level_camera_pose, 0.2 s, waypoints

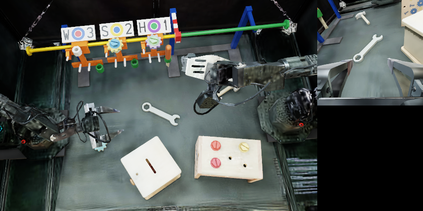R 82 688 423, -45 68 58, 88 43 18, 37. L -158 889 298, 88 38 29, 21 25 -95, 62. Camera 1003, -2 93 37, 100 2 0
R520672356455568558588543518037 L460722324588538529521525405062

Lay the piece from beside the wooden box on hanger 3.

R534677345444575534581559503037 L457726322574540553551517416064
